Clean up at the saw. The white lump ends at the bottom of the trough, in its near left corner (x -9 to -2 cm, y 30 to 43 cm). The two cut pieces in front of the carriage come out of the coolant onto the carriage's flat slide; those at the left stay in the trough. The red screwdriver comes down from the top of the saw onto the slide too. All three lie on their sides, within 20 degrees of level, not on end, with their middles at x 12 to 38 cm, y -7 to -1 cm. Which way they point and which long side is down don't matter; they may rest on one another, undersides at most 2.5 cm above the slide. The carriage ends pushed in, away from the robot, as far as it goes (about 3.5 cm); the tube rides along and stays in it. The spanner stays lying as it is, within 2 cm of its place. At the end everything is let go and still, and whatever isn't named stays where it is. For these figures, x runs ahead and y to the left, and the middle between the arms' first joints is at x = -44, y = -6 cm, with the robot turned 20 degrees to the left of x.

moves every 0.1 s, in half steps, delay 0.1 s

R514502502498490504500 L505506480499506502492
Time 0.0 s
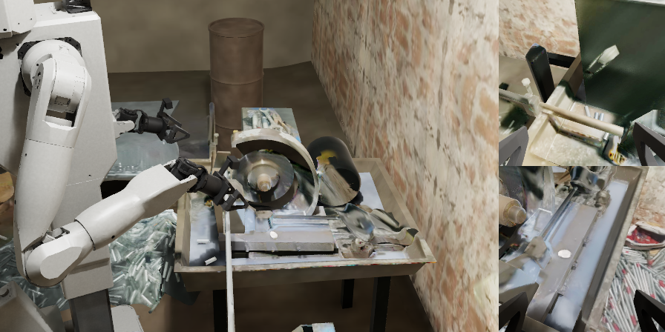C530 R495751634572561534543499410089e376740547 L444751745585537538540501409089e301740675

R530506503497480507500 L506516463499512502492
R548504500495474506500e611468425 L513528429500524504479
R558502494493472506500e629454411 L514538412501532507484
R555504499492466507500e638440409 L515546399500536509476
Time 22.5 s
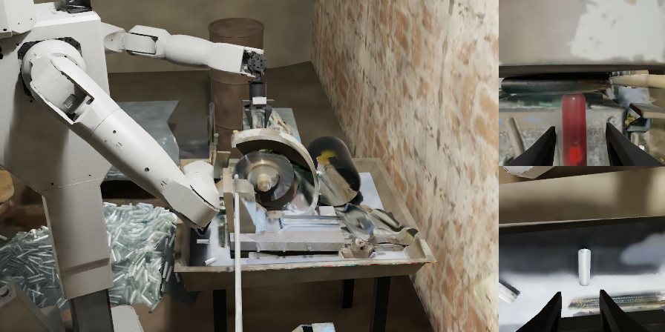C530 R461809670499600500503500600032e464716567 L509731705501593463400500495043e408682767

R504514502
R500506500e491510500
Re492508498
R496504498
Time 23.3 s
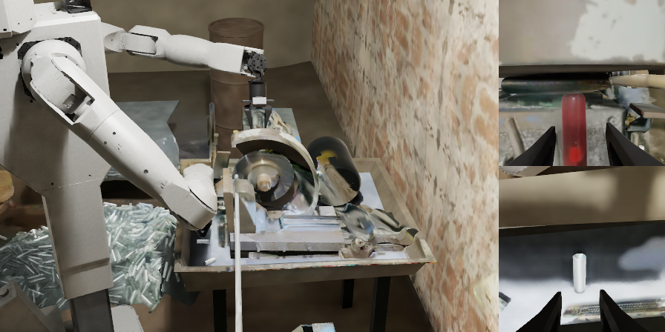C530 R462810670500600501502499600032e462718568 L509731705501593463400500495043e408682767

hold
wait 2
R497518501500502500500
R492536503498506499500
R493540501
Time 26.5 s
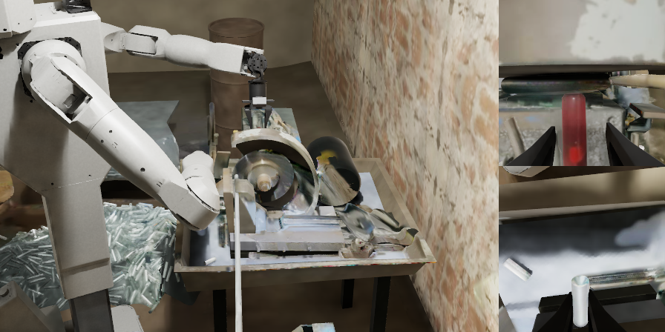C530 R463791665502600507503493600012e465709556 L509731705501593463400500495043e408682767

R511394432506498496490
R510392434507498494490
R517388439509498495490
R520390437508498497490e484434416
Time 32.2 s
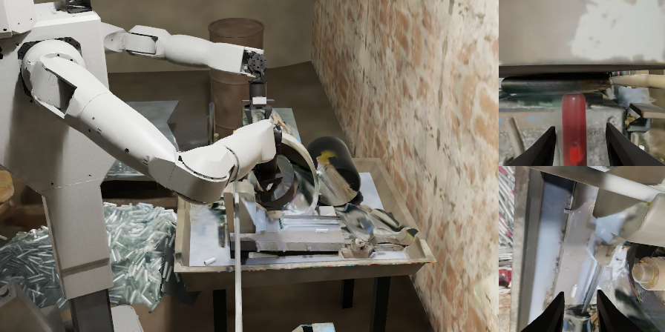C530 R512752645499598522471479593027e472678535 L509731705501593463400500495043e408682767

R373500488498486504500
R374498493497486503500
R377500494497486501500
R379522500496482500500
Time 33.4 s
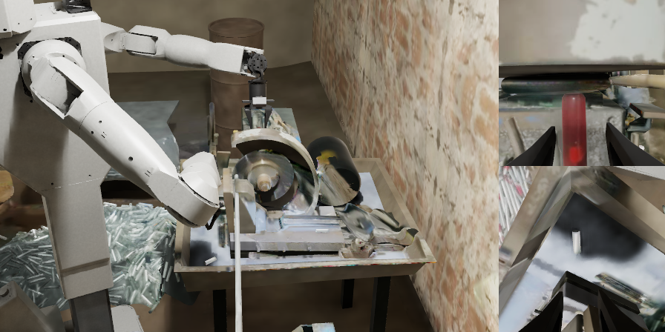C530 R469789644500600502438498579031e466697540 L509731705501593463400500495043e408682767

R498606504
R490590498
R492576494e476542518
R500550496e480532511
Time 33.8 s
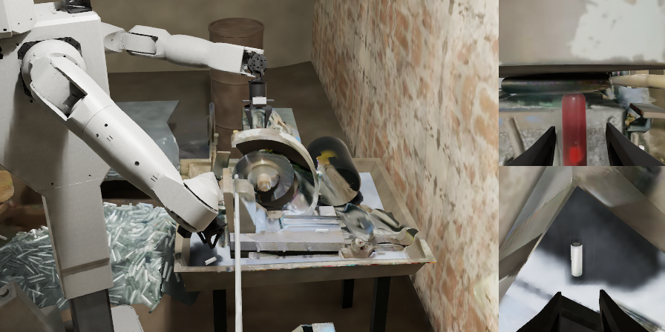C530 R470807645500600502437499578031e464704546 L509731705501593463400500495043e408682767

R498536495
R495518496
R499504502
hold
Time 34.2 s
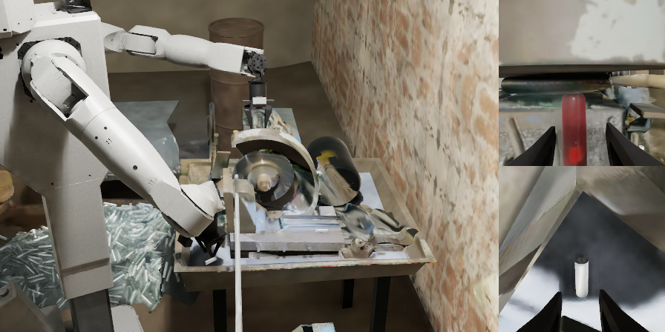C530 R469811644499600501437499578031e462708547 L509731705501593463400500495043e408682767

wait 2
R497518503498498499500
R492534503
R490540502
R487536499
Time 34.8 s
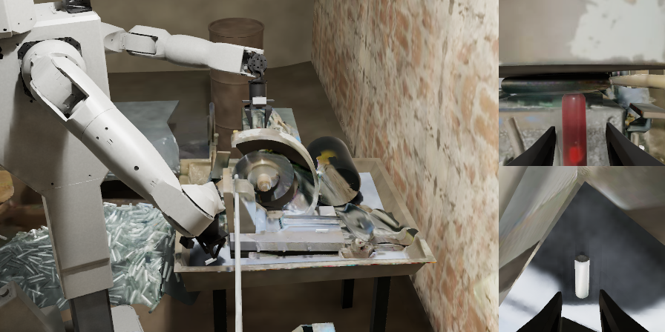C530 R470815645500600501436499577031e462709549 L509731705501593463400500495043e408682767

R494530495
R499522497
R501514498500502500475
R498510499500502500475e489510499
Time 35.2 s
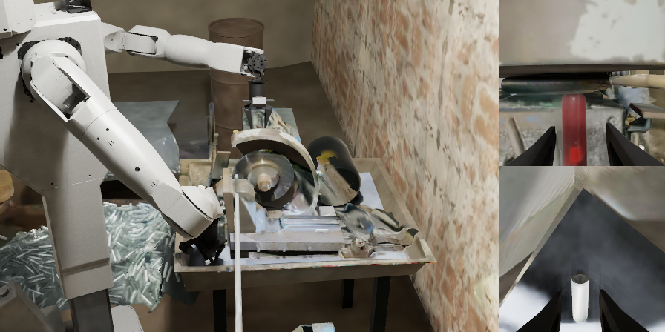C530 R470819644500600500436500577019e461711550 L509731705501593463400500495043e408682767

R496508498500502500487e490510498
R493508497500500500495
R494506495499500502495
R494506495499500502495
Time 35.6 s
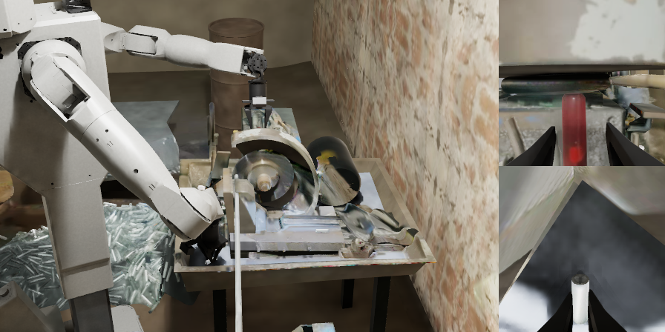C530 R471820645501600501437499578012e460711549 L509731705501593463400500495043e408683766

R492506494
R494506495
R494506495
R494504495
R495504496
R495504496
R495504498
R495504496
R495504496
R495504496
R495504498
R495504496
R495504496
R495504496
R495504498
R499480493 L506512492
R502458492 L512526483
R502418495 L510536483
R513386501503504497490 L504538477
R519368511508512497490 L499534484
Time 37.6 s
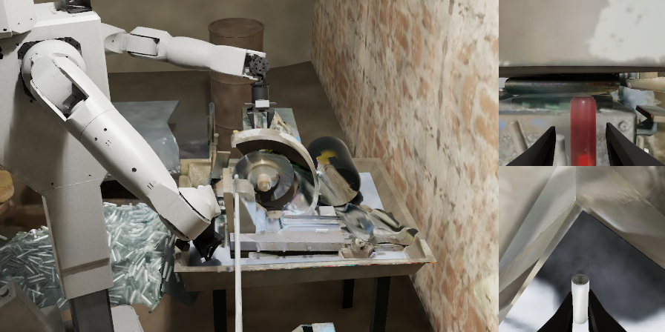C530 R467809642497600499437499578012e461707545 L511735703502593462400500494043e409684765

R520366509510518498490 L498524490
R511372501510524498490 L500514496500502500469
R505374498512526499490 L502508496500502500469
R503374497512528499490 L502506496500500500482
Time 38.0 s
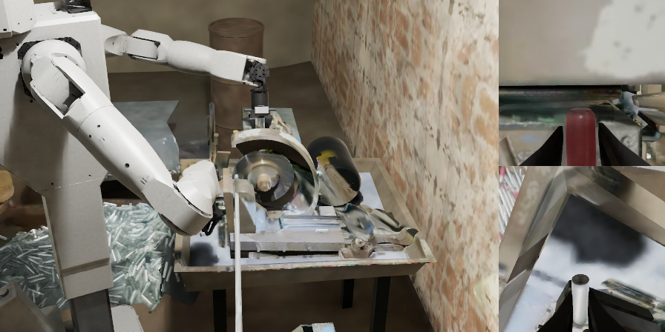C530 R467785643497600506451493587012e462698536 L511738703502593462400500495024e409685764

R505372498512528499490 L500506496500500500489
R522372501512528497490 L500504496500500500489
R534376502512530497490 L500506496500500500489
R565398508511528496490 L500506496
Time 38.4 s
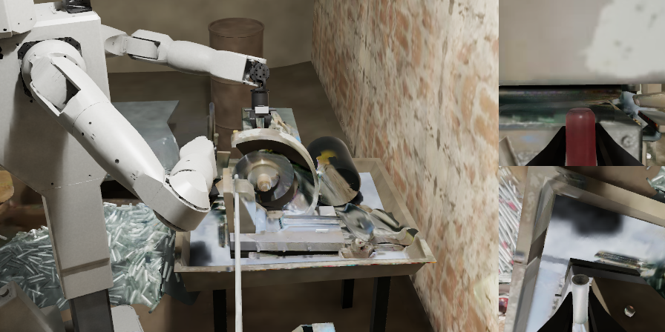C530 R468762643497599515470485594012e462689529 L511738703502593462400500495024e410685764

R592418511509526495490 L500504496
R615452513506522496490 L500504496
R620474516503516497490e516504523 L499504497
R623490515503512497490e517514530 L499504497
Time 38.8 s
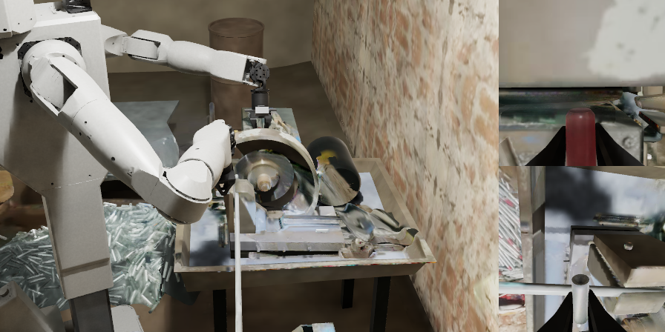C530 R488752644501598519485482597012e464685529 L511738702502593462400500495024e410686764

R615500518503510499490
R610510515502510501490
R614506519503510499490
R615508528503508499490
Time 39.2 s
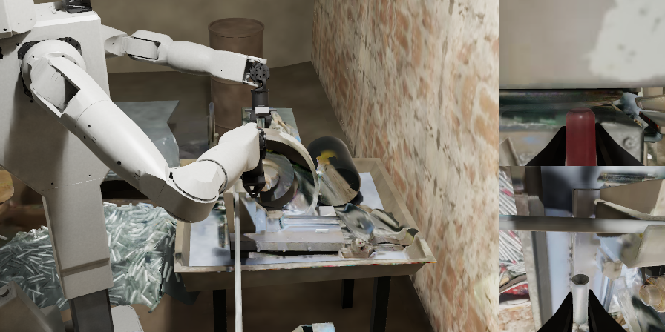C530 R510757645501598519493481598012e468689536 L511738702502593462400500495024e410686763

R609518530500506500490
R597534538499504502490
R588542543499502502490
R578552545497500501490
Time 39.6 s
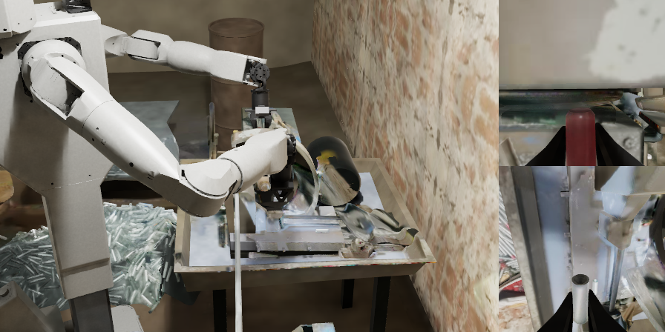C530 R529765650500598518497482598012e473693549 L511738702502593462400500495024e410686763

R573558547497500503490
R570562550497500503490
R566562552497498503490
R556566550497498503490
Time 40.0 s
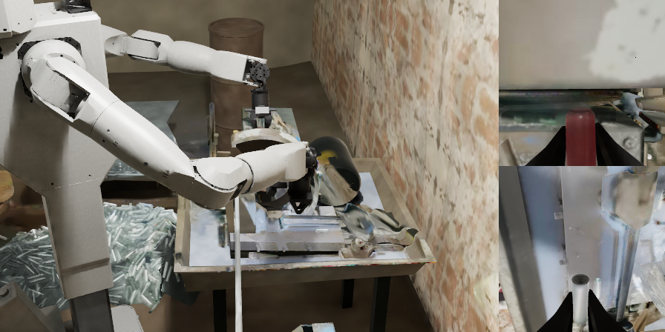C530 R543781656497599514497486599012e476699568 L511738702502593462400500495024e410686763

R547570550
R528570544
R513568534498498499490
R505550528
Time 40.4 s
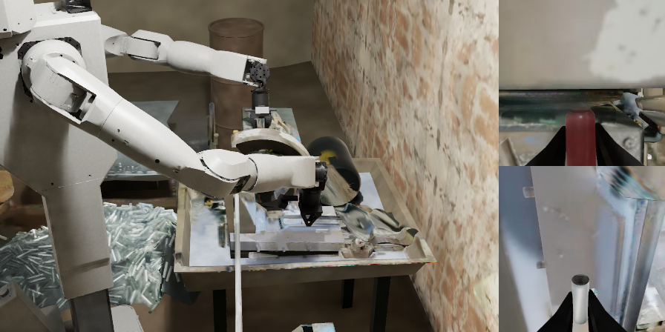C530 R549797662497599512497487599012e477704585 L511738702502593462400500495024e410686763

R503534523
R508516512e505492528
R512506503e510486518
R517490501501502498516
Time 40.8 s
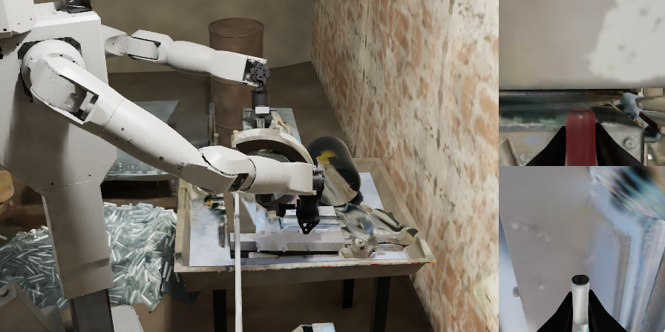C530 R548804664496599512496488599012e476706592 L511738702502593462400500495024e410686763

R513488501501502498517
R508486506501500498514
R508488506
R508488506
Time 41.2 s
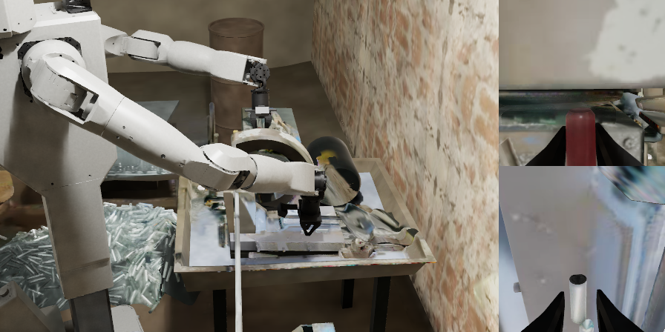C530 R549804664496599513497487599027e477705592 L511738702502593462400500495024e410686763

R509488504
R505490502
R505492504
R505494504
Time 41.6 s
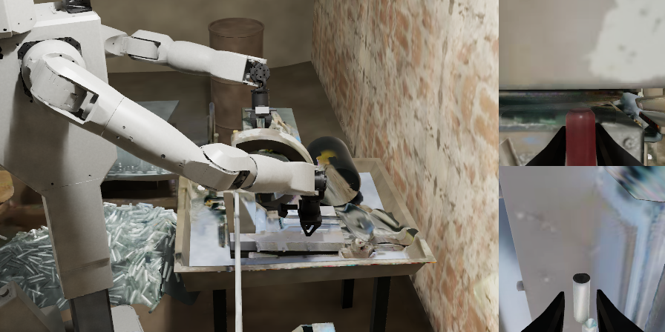C530 R549804664496599512497488599027e477705593 L511738702502593462400500495024e410686763

R502496505
hold
hold
hold
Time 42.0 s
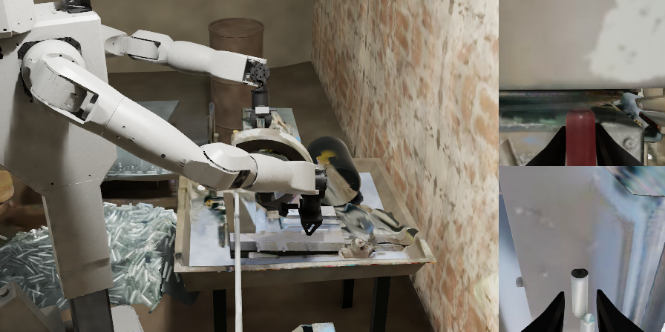C530 R550803664496599512497488599027e477704592 L511738702502593462400500495024e410685764

R502486496 L499480506
R502472492 L499460513
R501438483501502503500 L492424532498498499490
R503412469500504504500 L492390547
R489398457506512511500 L471384573487490494490
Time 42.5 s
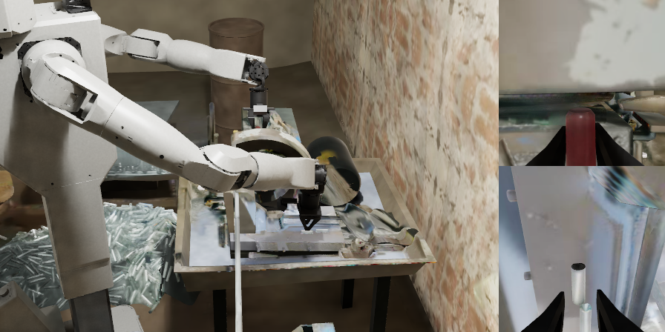C530 R548794663494599512497488599027e478701584 L508732703499592461400498496024e406684767

R473396448510518518500e511454395 L453398584480486491490
R451410443513520526500e501458388 L415438571471486491490
R441416436511522529500 L396474549468490492490
R466452458506514516500 L421488528478494494490e399522542
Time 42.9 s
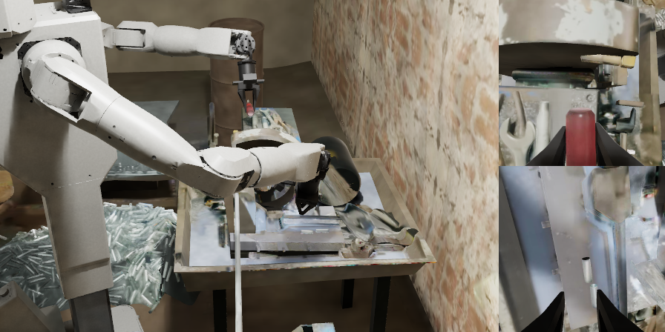C530 R540773655479595523515480597027e479694567 L498717714509584447401503488024e392682777

R463462461508514517500 L421488510477496492490e404522533
R441454466513518526500 L426478494472496485490
R450464479511510518500 L443478496480500491490
R466468458509512515505 L444494503481498493490
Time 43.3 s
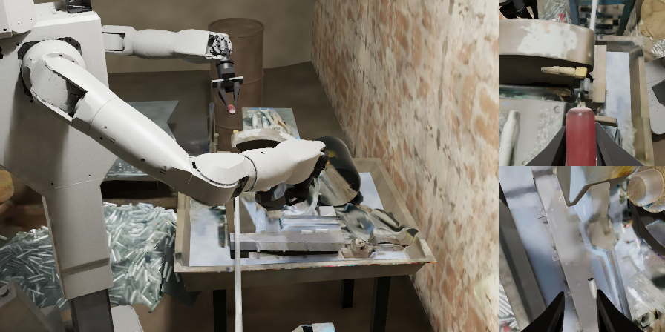C530 R531764651470590532525476594027e477691554 L485716711515574434401507486024e376687782

R454460457513520524505 L446488488474496486490
R431450464521520532507 L433480465465498484490
R437460451518520528505 L434496467469498486490
R437468451520520529508 L447498458467500485490
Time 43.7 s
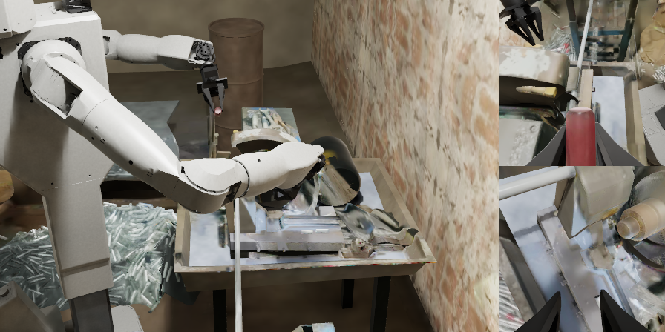C530 R520753644459578548544470585035e471688540 L473716705523556420403514482024e359692784

R435468455522520528506 L453492454468500483490
R433470458523518526509 L457490445468500483490e448536485
R431472459523518526506 L460490442469502481490e455540479
R432472462526516525508 L463492437467502481490
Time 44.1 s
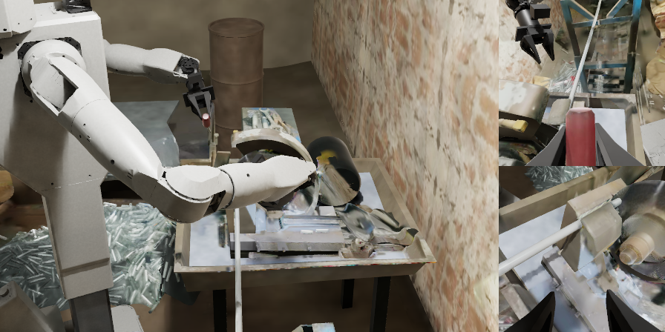C530 R508745637454559567561466572045e462683525 L466715695529534410405522477024e348699782

R432472462527516523506 L459496431466504482490
R431472468530516520507 L468496430467506481490
R428472476531514519500e447478447 L480494434468504479490
R428476485533514519500e452484456 L495496429469502477490
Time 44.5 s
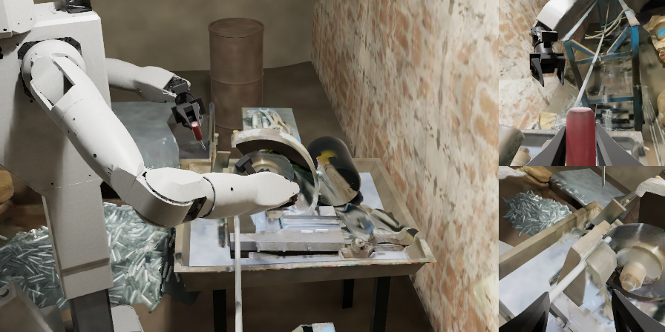C530 R496738632455537582573462557054e453678514 L459717681529508405408528474024e344709775

R422474493537516521500e454486461 L500500428471502478490
R407478501539514520500 L514506421471504476490e523582425
R406482508538512517500 L523510425473502477490e530584415
R441492504521504512500 L523500449480500482490e526560437
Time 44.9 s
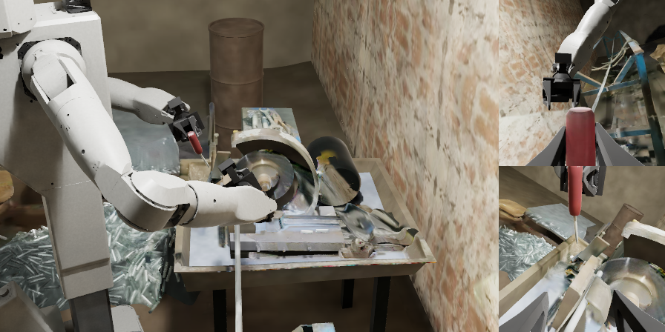C530 R482732634463507592583458537054e446676508 L459720666527486405412536470024e346721764

R461498517510502507500 L528496443483502484490e535552437
R489492519508504502500 L521492463490502489490
R473492530510502502500 L533492451489500486490
R471498531507500503500 L528482443491500487490
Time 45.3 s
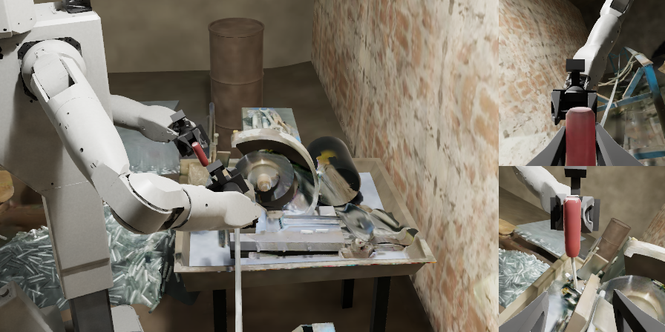C530 R478731637465501594585458532054e444677507 L463721656525474407415540466024e351731752

R474500528e491528505 L528476438495500491490
R487502514e490522502 L517472457
R492506503 L514474480
R489512499 L512480499
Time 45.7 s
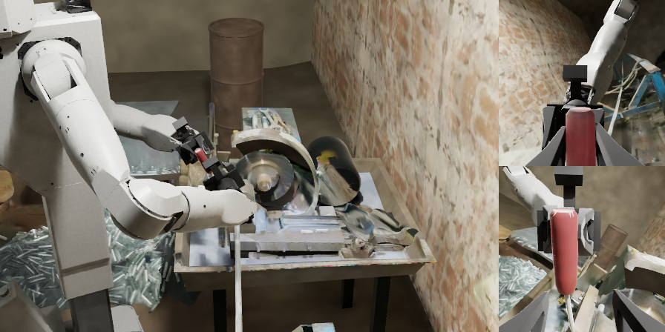C530 R475730641465498594585457531054e444680508 L466720645524471407415540465024e356735745

R492506498 L510486507
L508488510
L508488512
L508488510
L508488510
L507490510
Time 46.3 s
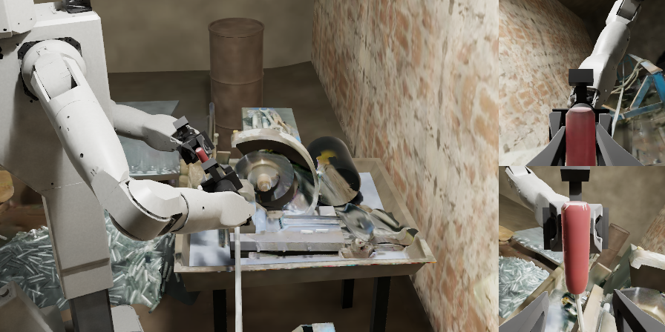C530 R474731641464498593585459532054e443681508 L467719644524471407416541465024e357735745

L504494506
hold
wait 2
R500492515
R498482532
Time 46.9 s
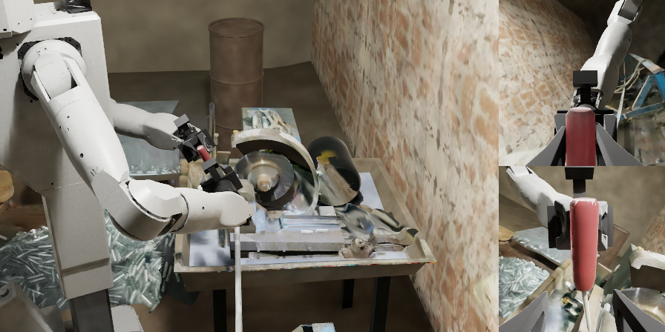C530 R474731641464499593586459532054e443681508 L467718645524471407416542465024e357735745

R493482539
R491484540
R488496527
R489502519
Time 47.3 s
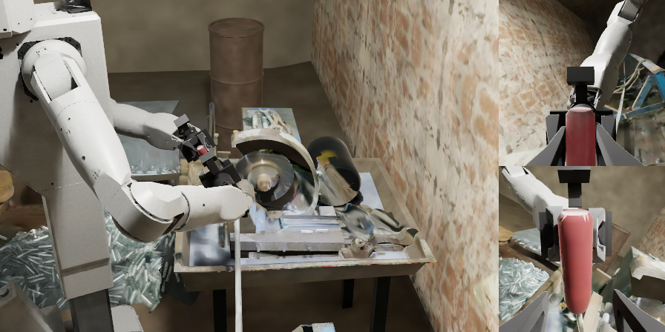C530 R472729648464499593585459532054e444683510 L467718645524471407416542465024e357735745

R493502510500500500460e492518503
R495502506500500500460e488518501
R493506501500500500472
R496508500499502502488 L496502498
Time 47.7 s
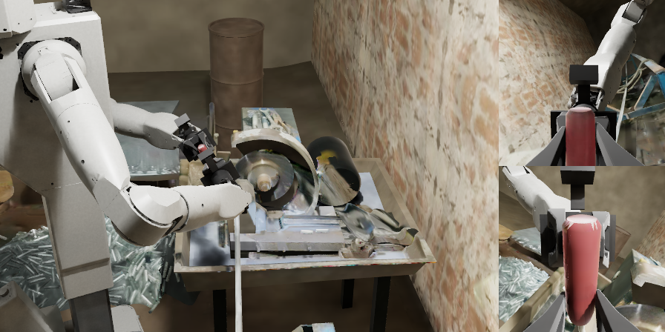C530 R471728649464499593585458532024e443686510 L468718645524472407416542465024e357735745

R499504502500500500489
R500502500500500500489
hold
L499500502499500502529
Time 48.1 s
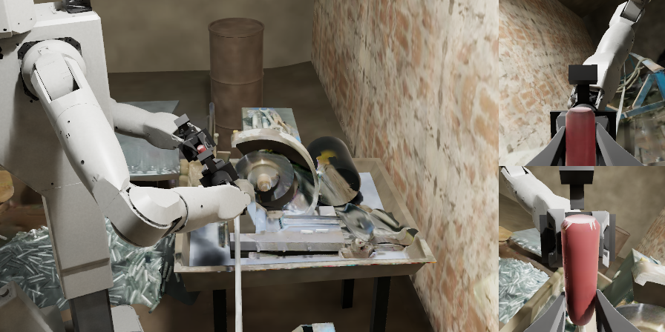C530 R471729649464499593585458532024e443686510 L468718646524472407416542465024e357735745

L499500502500500500529
L499500502500500500521
L502504501
R515494487496498500490 L491508520
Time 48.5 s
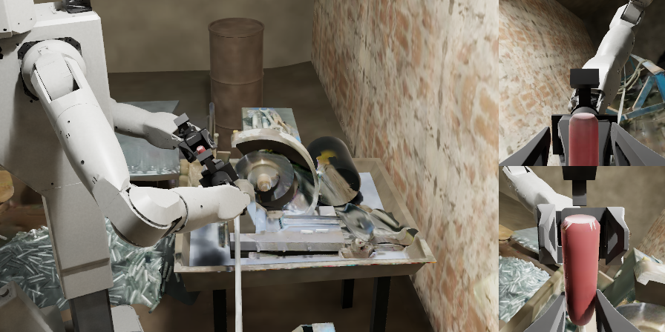C530 R471729649464500593585458532024e443685510 L467717645524471407416542465051e356734746

R529490471492496498490 L479510541
R560482455481494493490 L462518573
R592476443475492488490 L451526592
R602486461470490484490e522488510 L454528587
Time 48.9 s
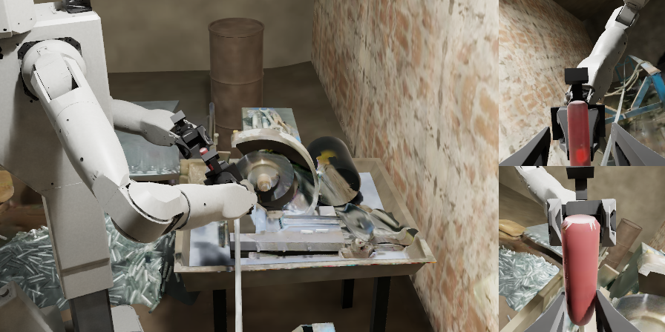C530 R478729641457511590582462544024e445683510 L461718657524470408417542465051e350731751

R596498482469488481490e527518528 L462526573e443480529
R575520504468486483490 L474514547e458492509
R560530514468480483490 L479508526
R569522518472482479490 L486508507
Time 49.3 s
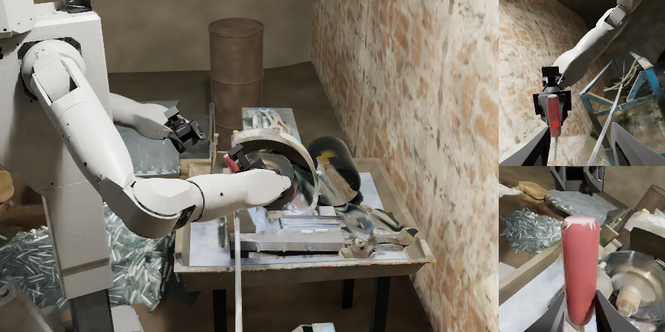C530 R493732637452536580573465559024e450684515 L457721668525471408417542464051e342728757

R578512522476484476490 L494504504
R577514520477484474490
R574518516475482473490 Le494508489
R569520516478482472490 Le493510486
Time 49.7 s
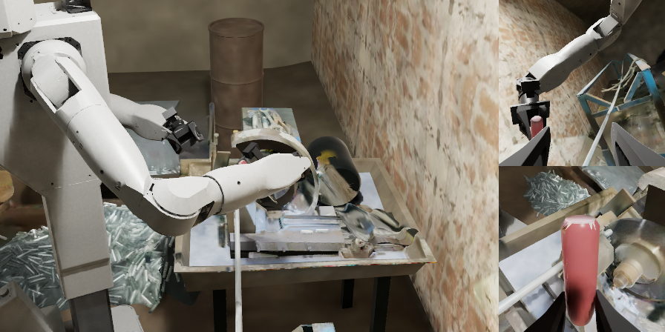C530 R508739639451562561556468577024e460691528 L455722668524471407416543465051e341728756

R567520522480482471490
R563526522481480469490 L498502495
R559530520481480469490
R555540525482482468490
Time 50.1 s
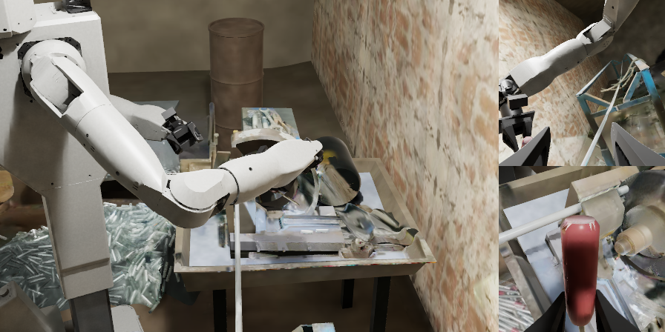C530 R520746641459580544538472588024e467694540 L455722668524471407416542465051e340729755

R552550526485482467490 Le494512484
R548560529486480467490 Le495512482
R546566530486482467490
R543576535487482466490 L499504497
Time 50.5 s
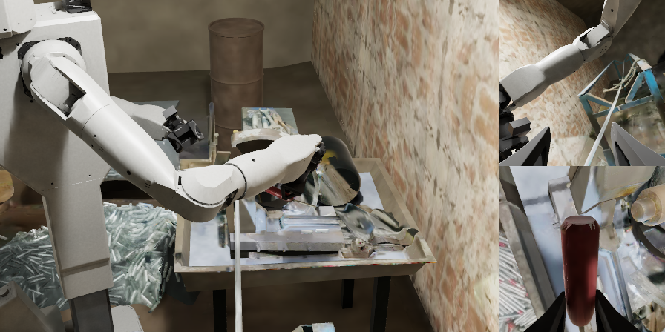C530 R531759645476593529520476595024e471698550 L455722668525471408416542464051e339730754

R539582540489482466490
R530588540489484471490 L501498503
R521590540490488473490
R514592537494490480490 Le494512484
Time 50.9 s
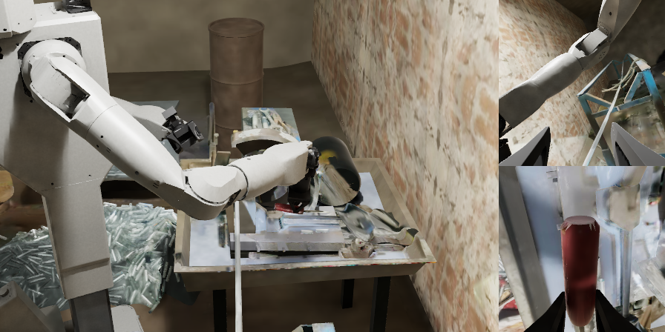C530 R539776653496598520504481598024e471704560 L455722669525471408416542464051e339730753

R506594531496492485490 Le495512482
R501590522497496492490
R495582520500498496490
R497562516e499510530 L503498503
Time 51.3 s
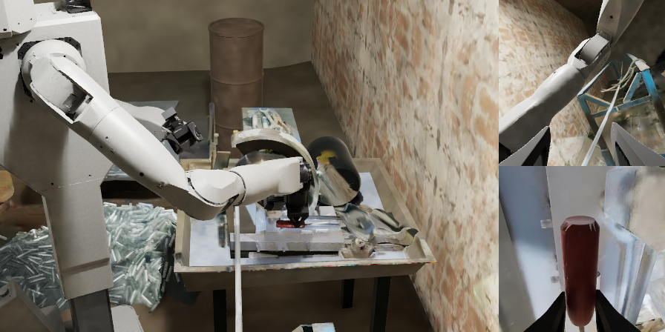C530 R539795658502598518498482598024e470709568 L455722668524471407416542465051e338731752

R499544511e504504526 L503498503
R513520506
R521506503 Le496510485
R511504496498500499519 Le494510484
